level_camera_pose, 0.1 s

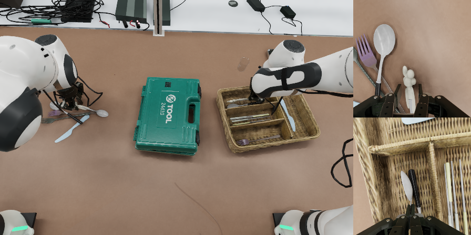R 395 857 547, -2 100 0, 10 0 -100, 3. L -390 890 503, 0 100 0, 37 0 93, 34. Camera 903, 5 89 45, 100 -6 0
R599714387498600500510500400003 L403722376500600500537500593034

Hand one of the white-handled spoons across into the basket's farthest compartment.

R599714387498600500510500400002 L403722376500600500537500593031
